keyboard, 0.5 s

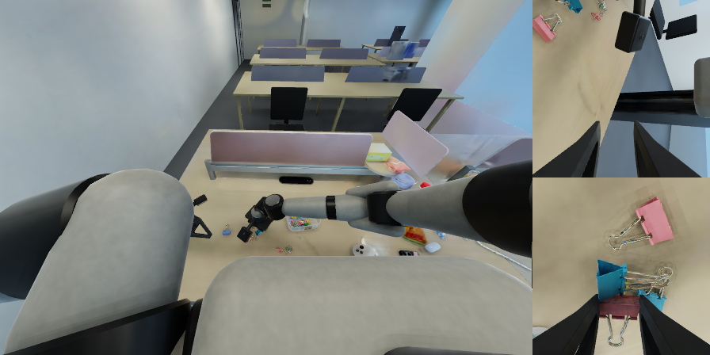R -22 640 336, 3 100 6, -81 -1 59, 32. L -203 540 252, 84 45 -30, 29 -84 -47, 27. Base. Camera 689, 0 71 71, 100 0 0

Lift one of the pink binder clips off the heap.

R> d21 r15 w1 i6 q19 x4 L> x1
